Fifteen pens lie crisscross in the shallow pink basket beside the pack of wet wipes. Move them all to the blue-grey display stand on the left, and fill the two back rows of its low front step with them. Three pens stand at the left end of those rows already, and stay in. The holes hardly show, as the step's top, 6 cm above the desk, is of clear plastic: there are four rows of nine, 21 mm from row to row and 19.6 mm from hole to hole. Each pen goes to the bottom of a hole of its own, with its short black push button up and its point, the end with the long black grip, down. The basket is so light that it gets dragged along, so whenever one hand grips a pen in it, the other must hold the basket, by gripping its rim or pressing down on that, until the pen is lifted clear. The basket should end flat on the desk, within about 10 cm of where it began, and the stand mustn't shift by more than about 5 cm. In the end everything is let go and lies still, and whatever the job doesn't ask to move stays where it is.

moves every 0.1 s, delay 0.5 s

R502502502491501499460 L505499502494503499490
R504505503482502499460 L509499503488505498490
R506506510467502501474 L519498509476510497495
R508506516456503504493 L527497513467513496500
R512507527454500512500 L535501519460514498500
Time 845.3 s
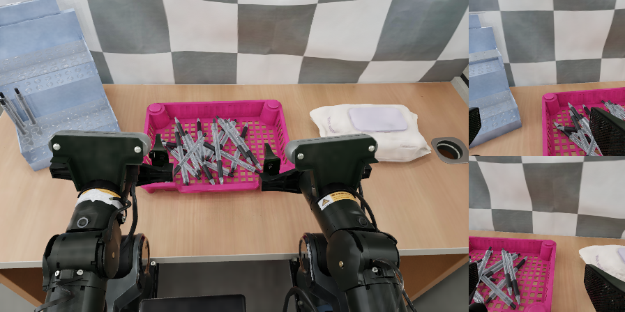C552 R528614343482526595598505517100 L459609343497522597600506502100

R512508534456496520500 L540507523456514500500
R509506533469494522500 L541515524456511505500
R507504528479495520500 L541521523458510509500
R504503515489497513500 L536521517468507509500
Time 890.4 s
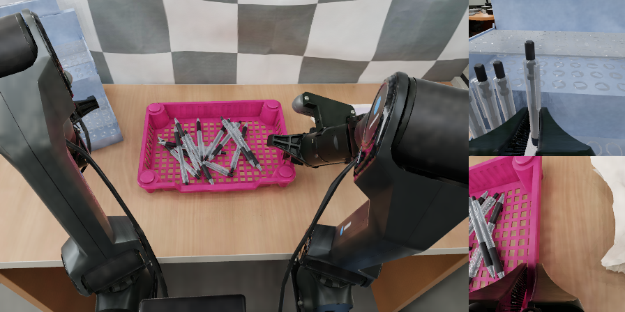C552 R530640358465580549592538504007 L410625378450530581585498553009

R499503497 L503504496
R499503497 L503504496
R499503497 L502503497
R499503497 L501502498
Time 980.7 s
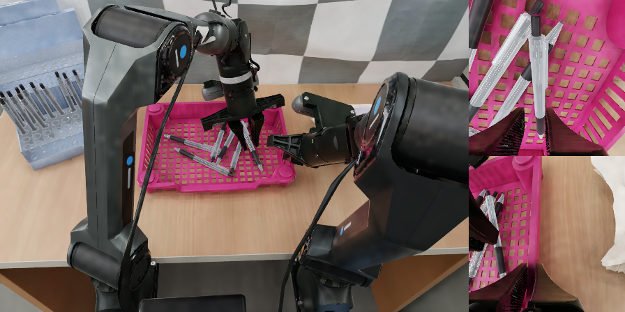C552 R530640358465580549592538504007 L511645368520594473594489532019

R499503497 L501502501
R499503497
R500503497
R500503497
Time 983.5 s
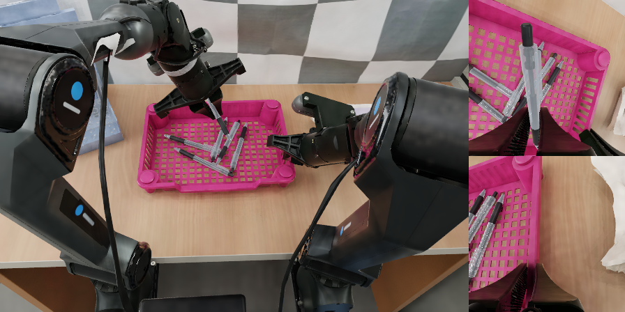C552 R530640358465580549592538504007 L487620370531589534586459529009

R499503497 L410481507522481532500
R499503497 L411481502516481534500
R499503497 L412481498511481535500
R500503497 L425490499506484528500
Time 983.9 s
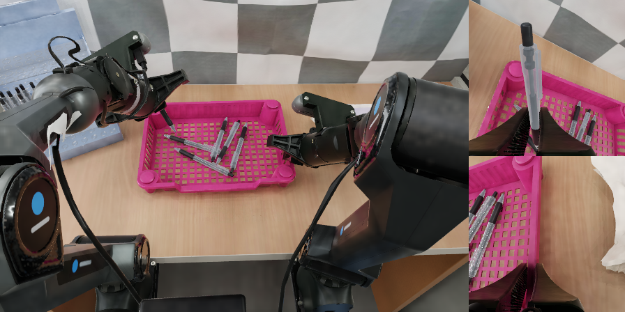C552 R530640358465580549592538504007 L460616371506569572589464528009

R500503497 L436498502504487521500
R499503497 L458504507503493511500
R499503497 L475506510502498506500
R499503497 L489503508502501502500
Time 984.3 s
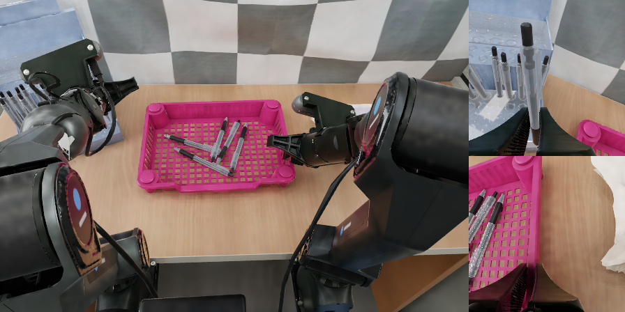C552 R530640358465580549592538504007 L431612372468550581590489542009

R499503497 L495497507503501502500
R499503497 L497493505503501501500
R500503497 L497493504503500501500
R500503497 L498493504
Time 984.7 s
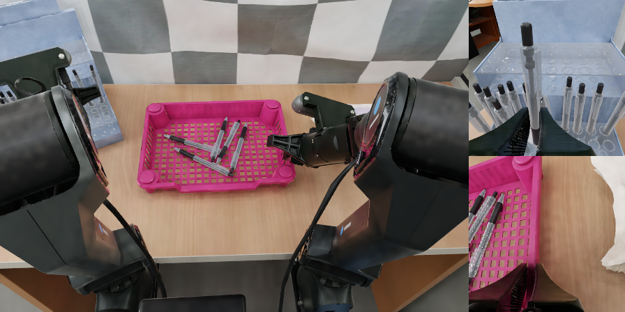C552 R530640358465580549592538504007 L414615372451543576585504553009

R499503497 L498493504
R499502497 L498494504
R500503497 L498495503
R499503497 L499497502
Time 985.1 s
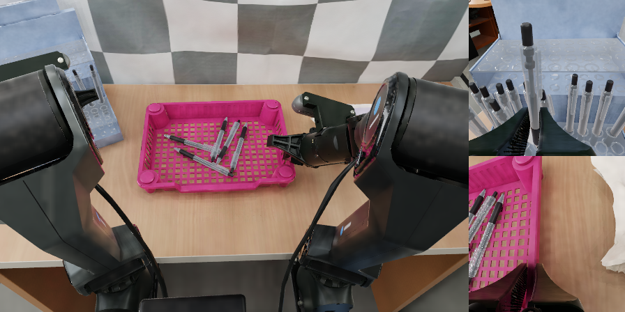C552 R530640358465580549592538504007 L414616373452542577585504552009

R499503497
R499503497
R500503497
R500503497
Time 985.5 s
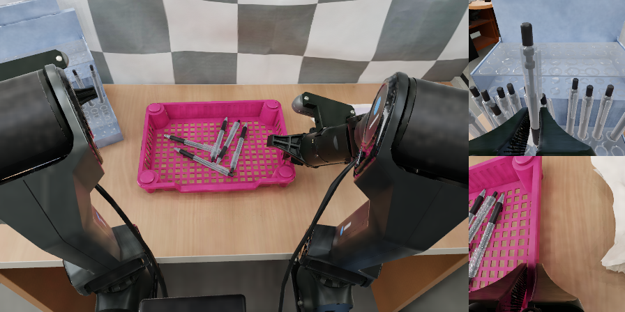C552 R530640358465580549592538504007 L413615374451541577585503552009

R499503497 L501501500500499501500
R499503497 L502503501500498502500
R499503497 L501506500
R499503497 L501509498
R500503497 L502513497
R500503497 L503514496
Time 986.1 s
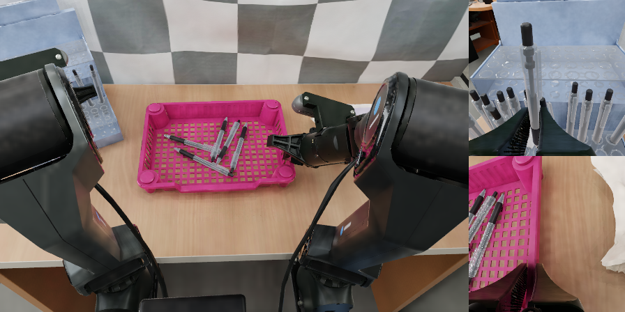C552 R530640358465580549592538504007 L413614374451540578585503552009

R499503497 L503514497
R499503497 L503514497
R499503497 L503514497500501498500
R499503497 L503514496
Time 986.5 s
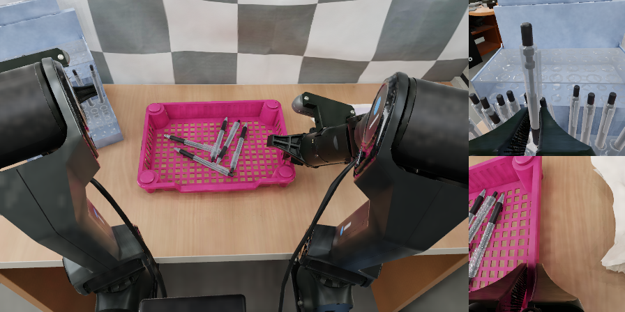C552 R530640358465580549592538504007 L412615375449538577584505554009

R500503497 L502513496
R499503497 L501513496
R499503497 L501513496499500498500
R500503497 L501513496
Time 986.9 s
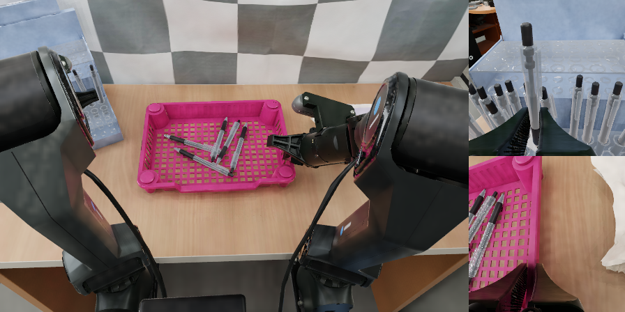C552 R530640358465580549592538504007 L412618375449538577584504554009

R500503497 L502511496
R499503497 L502511497500500498500
R499503497 L502511497
R499503497 L501512497500500498500
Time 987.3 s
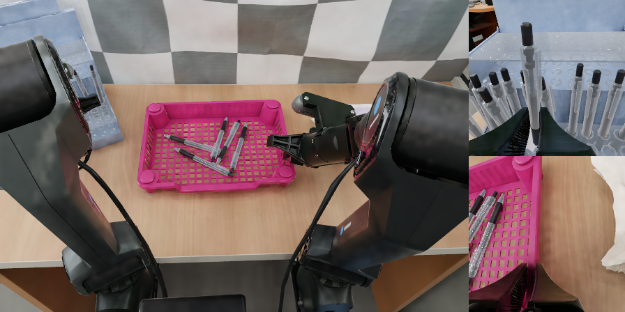C552 R530640358465580549592538504007 L412621374450538578585503553009

R499503497 L501512496500500498500
R500503497 L501512496500500497500
R499503497 L502512497
R499503497 L502512497500500497500
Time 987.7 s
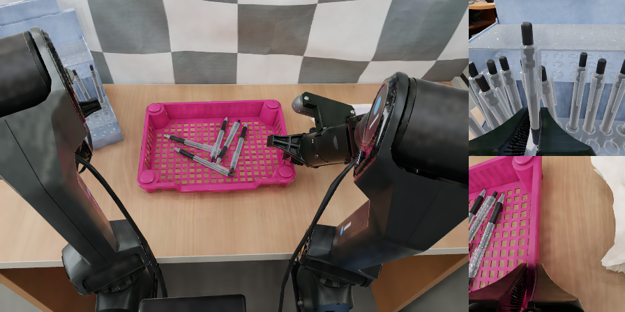C552 R530640358465580549592538504007 L412624374450539578585501553009

R500503497 L500500500500500500500
R500503497 L500500500
R499503497
R499503497
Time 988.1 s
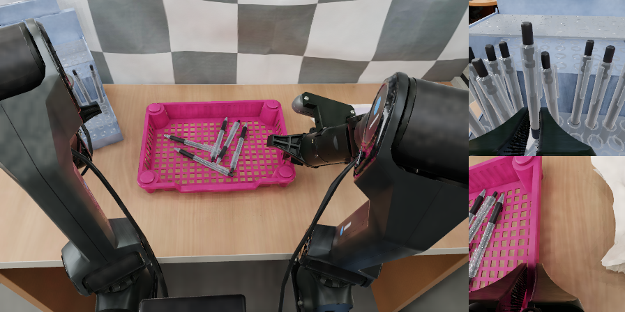C552 R530640358465580549592538504007 L412627374451539578584499554009

R499503497 L500503498500500500500
R500503497 L501507496500500499500
R500503497 L501509495
R499503497 L502507496
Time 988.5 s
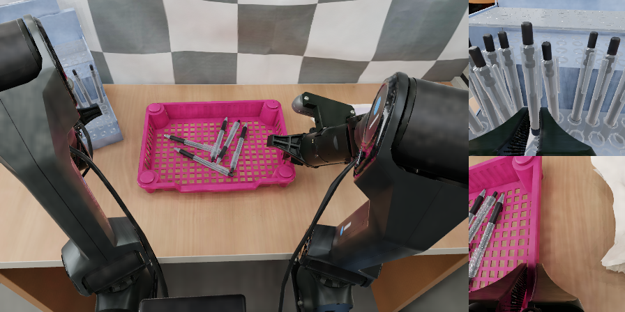C552 R530640358465580549592538504007 L412628374451539578584498554009

R499503497 L503505496
R499503497 L503504496
R499503497 L502504496
R500503497 L502504496
R500503497 L502504496
R499503497 L502504497
